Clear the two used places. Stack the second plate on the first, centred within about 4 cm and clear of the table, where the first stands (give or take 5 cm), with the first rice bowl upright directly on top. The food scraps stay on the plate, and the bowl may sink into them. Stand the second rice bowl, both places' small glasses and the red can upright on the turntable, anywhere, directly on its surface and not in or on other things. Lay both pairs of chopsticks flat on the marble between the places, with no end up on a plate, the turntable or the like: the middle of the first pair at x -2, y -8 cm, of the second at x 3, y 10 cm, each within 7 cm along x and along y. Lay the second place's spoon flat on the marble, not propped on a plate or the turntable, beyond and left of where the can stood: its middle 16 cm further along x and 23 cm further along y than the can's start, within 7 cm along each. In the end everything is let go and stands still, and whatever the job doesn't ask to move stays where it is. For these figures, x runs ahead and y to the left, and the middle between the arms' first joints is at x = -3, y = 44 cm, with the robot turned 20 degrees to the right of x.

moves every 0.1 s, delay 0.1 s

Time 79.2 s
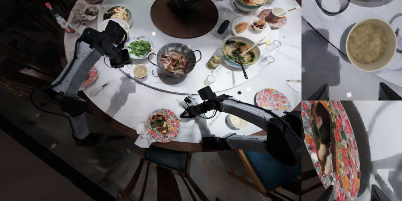C571 R544668279422558474555582518034 L461628351516594530597479515045

R499499494497500502500 L499501502
R499499496
R500500497
R500500498
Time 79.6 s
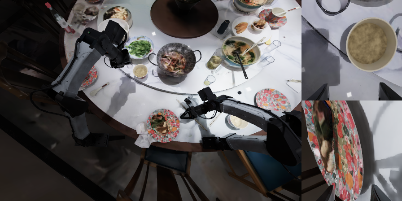C571 R544668278421556473553583516034 L461628351516594530597479515045

L499501502
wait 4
R499507497
R498514496
R496520495
R496522494
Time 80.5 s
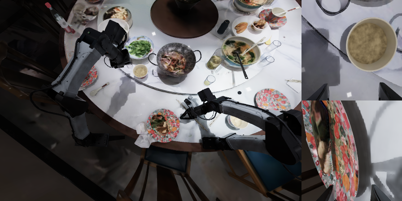C571 R543671278421555474553583516034 L461628351516594530597479515045

R493520492
R490517491
R487510491
R487508490497500497500
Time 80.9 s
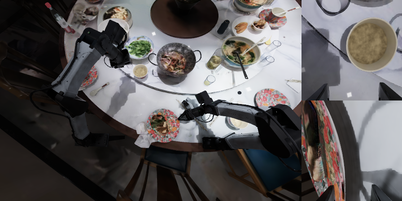C571 R541675277419553475550585517034 L461628351515594530597479515045

R487509490497501495500
R488509491497501495500
R489509492498501494500
R489509494498502494500
